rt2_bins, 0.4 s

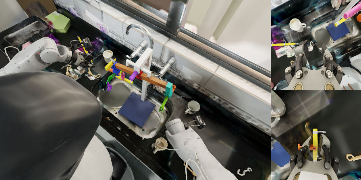R 478 -302 14, 41 -27 -87, -51 -86 3, 26. L 416 368 204, 58 -28 -77, -43 -91 0, 42. Camera 149 -174 931, 35 28 -89, 62 -78 0

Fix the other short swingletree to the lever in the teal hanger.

0 129 128 129 127 126 127 221 128 128 128 128 128 128 167
